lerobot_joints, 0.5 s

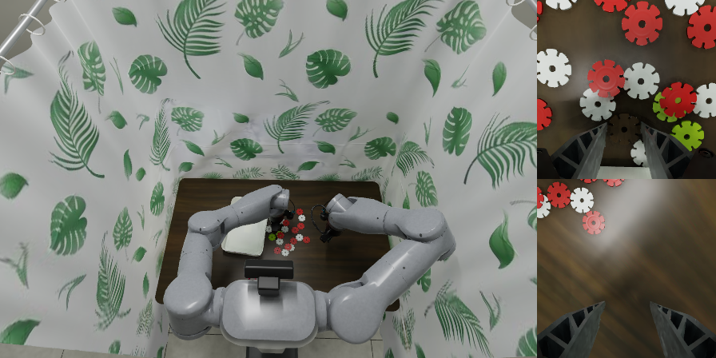R joints 22 -40 -57 -107 100 47 -5, 346 -237 102, 0 0 -100, 71 -71 0, 40. L joints 29 -82 1 -59 3 46 -63, 433 -5 13, 1 0 -100, -100 9 -1, 30. Camera -122 -12 1320, 52 3 -85, 3 -100 -1
{"right_j1.pos": 21.8, "right_j2.pos": -40.3, "right_j3.pos": -57.5, "right_j4.pos": -107.4, "right_j5.pos": 100.0, "right_j6.pos": 47.4, "right_j7.pos": -4.7, "right_grip.pos": 51, "left_j1.pos": 28.5, "left_j2.pos": -81.8, "left_j3.pos": 0.8, "left_j4.pos": -58.6, "left_j5.pos": 2.5, "left_j6.pos": 45.7, "left_j7.pos": -62.6, "left_grip.pos": 39}

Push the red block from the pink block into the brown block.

{"right_j1.pos": 24.0, "right_j2.pos": -42.6, "right_j3.pos": -61.0, "right_j4.pos": -107.5, "right_j5.pos": 101.5, "right_j6.pos": 44.8, "right_j7.pos": -4.0, "right_grip.pos": 50, "left_j1.pos": 25.4, "left_j2.pos": -78.3, "left_j3.pos": -3.9, "left_j4.pos": -62.2, "left_j5.pos": -2.0, "left_j6.pos": 53.9, "left_j7.pos": -68.0, "left_grip.pos": 30}
